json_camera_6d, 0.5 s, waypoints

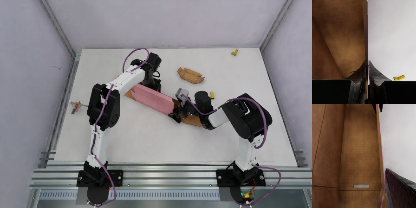R 88 24 1051, -81 -20 55, 47 -77 43, 78. L 9 -55 1053, 13 31 94, 46 -86 22, 2. Camera 946, -4 -50 -87
{"right": {"position": [0.088, 0.024, 1.051], "rotation": [-0.338, -0.607, -0.719, 0.475, -0.770, 0.426], "gripper": 0.078}, "left": {"position": [0.009, -0.055, 1.053], "rotation": [-0.879, -0.403, 0.257, 0.458, -0.862, 0.217], "gripper": 0.002}}

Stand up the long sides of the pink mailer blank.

{"right": {"position": [0.088, 0.024, 1.051], "rotation": [-0.337, -0.608, -0.719, 0.478, -0.768, 0.425], "gripper": 0.073}, "left": {"position": [0.010, -0.061, 1.046], "rotation": [-0.878, -0.403, 0.257, 0.459, -0.862, 0.217], "gripper": 0.014}}
